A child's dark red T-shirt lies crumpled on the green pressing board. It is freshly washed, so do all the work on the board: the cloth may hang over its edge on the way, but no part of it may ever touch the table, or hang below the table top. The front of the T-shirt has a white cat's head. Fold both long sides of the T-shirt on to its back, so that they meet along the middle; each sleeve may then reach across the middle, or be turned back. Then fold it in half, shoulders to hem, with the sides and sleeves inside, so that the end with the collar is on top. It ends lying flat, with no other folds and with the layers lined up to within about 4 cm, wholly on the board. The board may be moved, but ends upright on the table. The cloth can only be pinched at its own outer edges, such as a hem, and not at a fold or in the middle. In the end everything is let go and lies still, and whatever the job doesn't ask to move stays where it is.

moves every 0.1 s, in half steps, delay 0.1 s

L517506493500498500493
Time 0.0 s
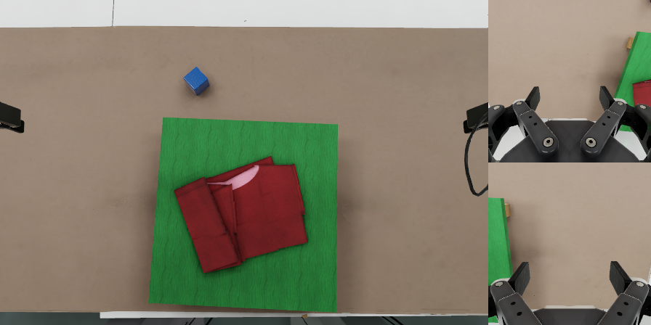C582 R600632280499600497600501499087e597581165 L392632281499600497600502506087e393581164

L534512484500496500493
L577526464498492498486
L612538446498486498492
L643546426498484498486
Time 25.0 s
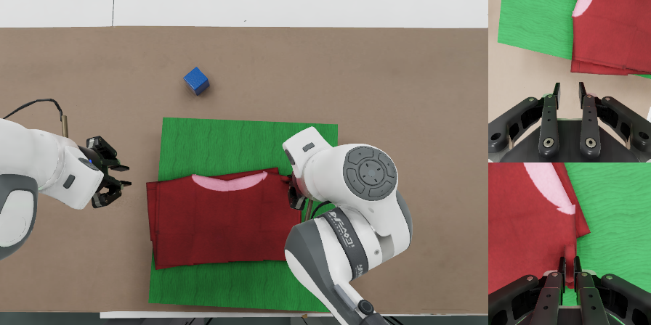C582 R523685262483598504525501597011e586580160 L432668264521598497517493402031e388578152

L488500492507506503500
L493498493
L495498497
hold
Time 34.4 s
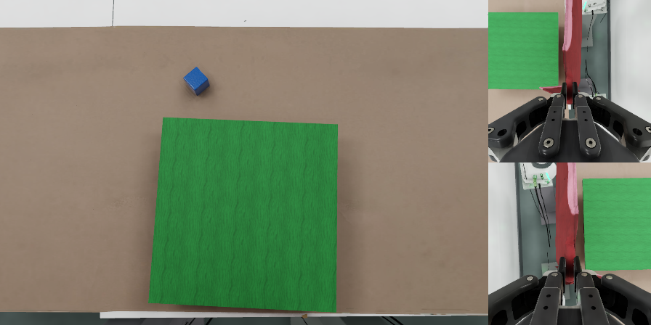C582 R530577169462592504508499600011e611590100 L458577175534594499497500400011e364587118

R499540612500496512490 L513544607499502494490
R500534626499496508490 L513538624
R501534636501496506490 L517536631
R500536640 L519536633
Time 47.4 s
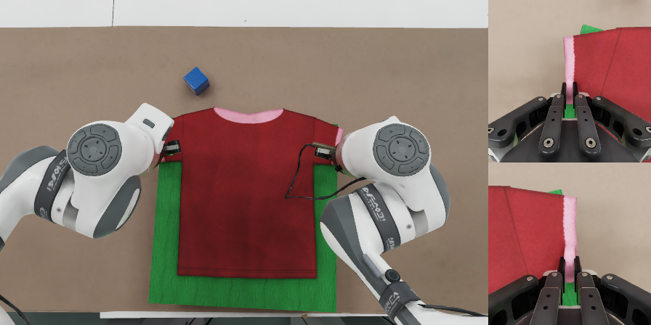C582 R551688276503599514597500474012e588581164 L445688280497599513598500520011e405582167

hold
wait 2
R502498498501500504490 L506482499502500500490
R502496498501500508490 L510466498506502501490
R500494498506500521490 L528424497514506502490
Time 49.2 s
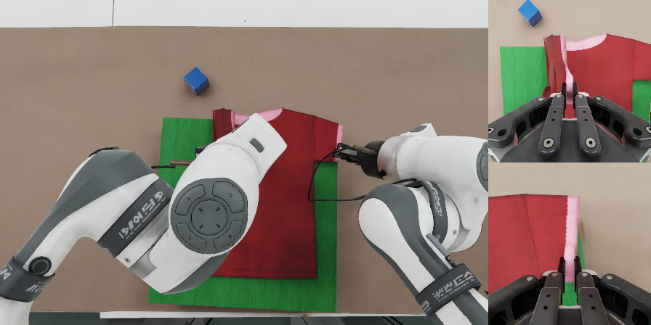C582 R551686278467592522590538478012e593579157 L496657276502595532600500493011e414584164

R498496486501504506490 L522558519502490502490
R498496488 L473542517502480498490
R497498492 L437532513499474496490
R497498496 L419538512497472496490
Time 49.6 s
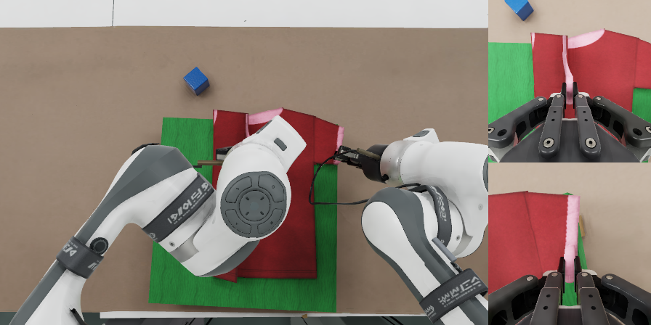C582 R551685276465591523588540476012e594579156 L497666278499595531600501501011e420587168

L412550505493474495490
R499502504 L427564499487478494490
R499502504 L442574492483480493490
R499502504 L462574492481484493490
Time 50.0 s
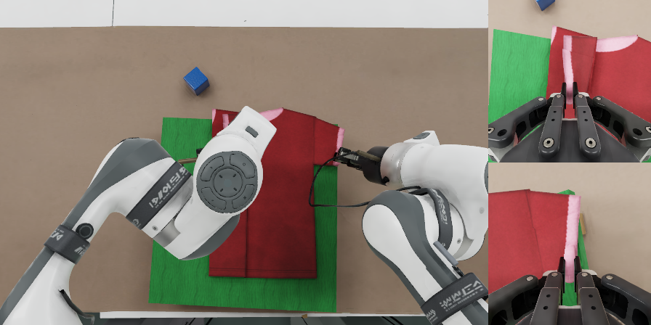C582 R551685276465591524588541476012e594579155 L487674279496597524599500514011e419587169

R499502504 L475574498481488495490
R497496505501500494490 L486562502483494497490
R495490505500500488490 L492550503486498500490
R489472504501500471490 L495530505490502502490
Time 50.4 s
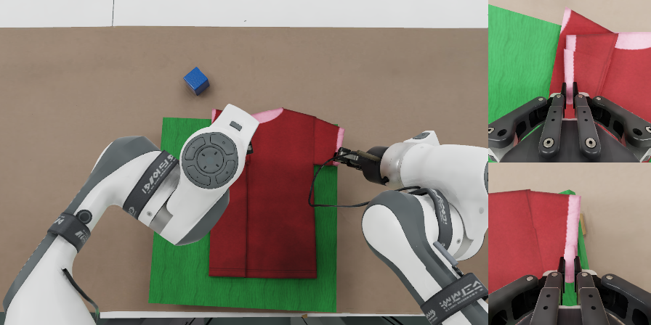C582 R551685276465591524589540477012e594578155 L484683278497599516598499521011e420588171

R485456505501500457490 L497514507494504501490
R474438503501500447490 L497504507496506501515
R472430501500502443490 L497502507498506500515
R466414504505500448490 L495504507498506500515
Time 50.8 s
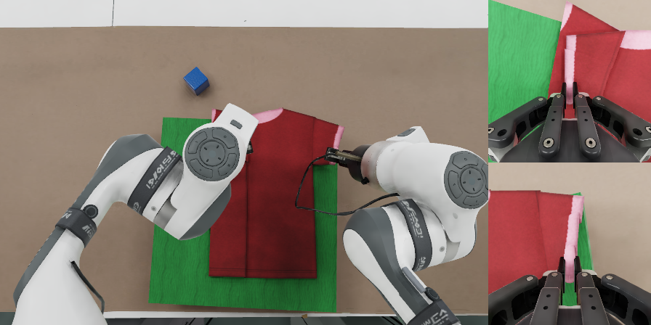C582 R546679275486596525596520480012e592578154 L484684278497599514598500522020e421589172

R459404507509498456490 L495504505498504500506
R441390510515492469490 L495484505498504500500
R425378511516488477490 L497464505498506500500
R402388511517484483490 L488442512500522498500
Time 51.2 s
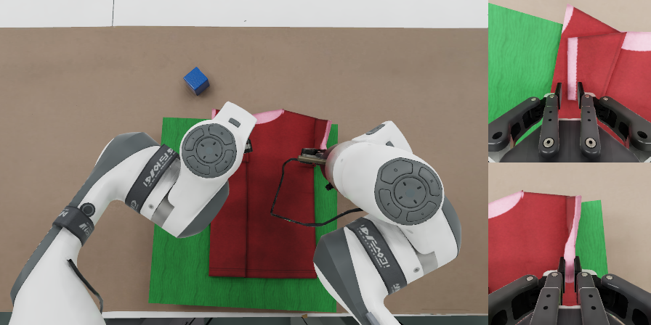C582 R534664275498595530599506487012e590578152 L483683279497599514598501520026e421589173

R388400511516482485490 L478426516501538496500
R376436513510480486490 L454436526503564493500
R370470521505480485490 L434452530505584493500
R371514531502484486490 L423468534507598491500
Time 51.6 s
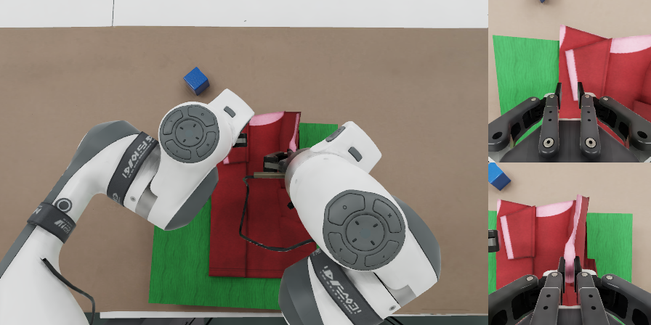C582 R512650272495593536600504504012e586579155 L477674286504599514599499484026e417588173

R373548540500488486490 L423482534508602488500
R416548543498496488490 L444492518508574490500
R441556543500504490490 L446494518510576490500
R456556540503512491490 L448492517510582490500
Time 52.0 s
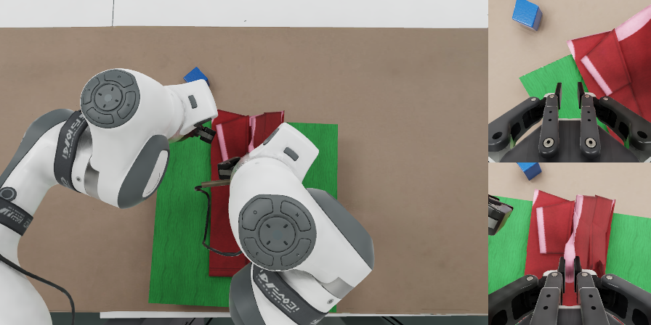C582 R498656273494594534599502511012e581581161 L467673292513598512585495448026e413587175

R476540535505512493490 L460492513509568492500
R499534531505520495490 L447490521509574492505
R524530530508526497490 L441488524509586492505
R554532531504534497490 L435486534508600490506e473514541
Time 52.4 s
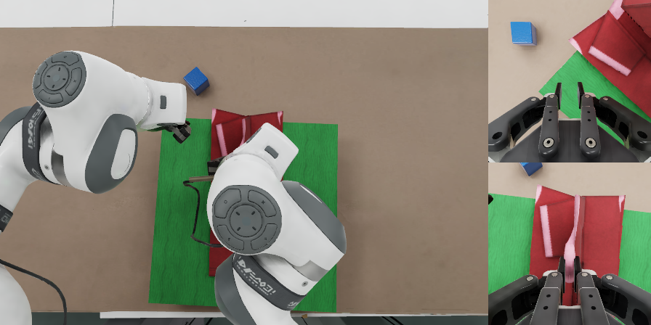C582 R496662274497594533600502503012e578583165 L458671296523597507550495413031e409588178

R578538527502536498490 L427488547508606490500e474528561
R588552525498536498490 L428492555509604492500
R589560519494536499490 L433498560509602492500
R573568512488532500490 L454502553507582495500
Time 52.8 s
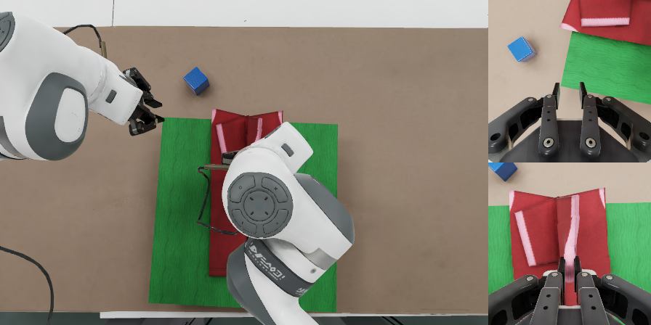C582 R505669276502595531599501490012e579583166 L446669301529596498502497400032e406590184

R556574506482528501490 L471502544505562495500
R534574506478522504490 L491502530504536497500
R520576511476520502490 L501500520502518500500
R512566512478516500490 L506498511502506500500
